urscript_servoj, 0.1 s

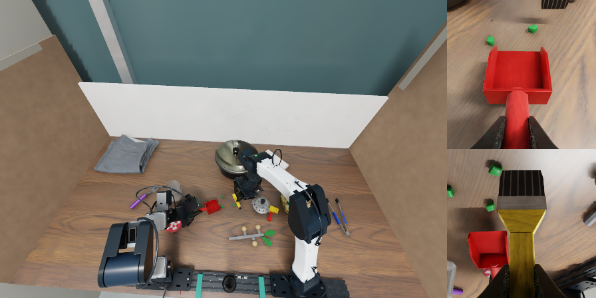R joints 27 114 93 -71 -25 90, 299 -18 130, -20 36 -91, -89 -46 2, 17. L joints 7 81 21 0 52 56, 258 153 70, 41 -74 -54, -88 -48 -3, 16. Camera -84 45 882, 67 1 -74, 5 -100 2
servoj([0.4795, 1.9843, 1.6289, -1.2358, -0.4279, 1.5670]) # right
rq_move(208) # right
servoj([0.1201, 1.4116, 0.3701, -0.0080, 0.9022, 0.9692]) # left
rq_move(211) # left

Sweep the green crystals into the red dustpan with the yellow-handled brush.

servoj([0.4885, 1.9445, 1.5719, -1.2099, -0.4473, 1.5752]) # right
rq_move(251) # right
servoj([0.1290, 1.4358, 0.3621, -0.0098, 0.9245, 0.9650]) # left
rq_move(255) # left
